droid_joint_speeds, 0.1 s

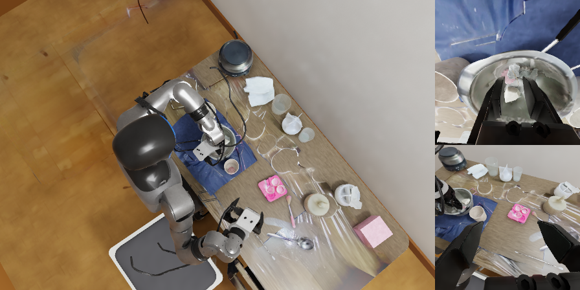R joints 13 -35 -69 -50 13 75 84, 163 -273 205, 75 32 -58, 37 -93 -3, 82. L joints -102 23 -111 -1 -1 -2 -53, 213 -21 43, -2 0 -100, -1 100 0, 27. Camera 81 -214 1182, 12 17 -98, 80 -60 0

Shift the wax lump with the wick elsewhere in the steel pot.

[0.00, 0.00, 0.00, 0.00, 0.00, 0.00, 0.00, 0.00, 0.11, -0.09, -0.06, 0.11, 0.07, 0.02, 0.07, 0.68]
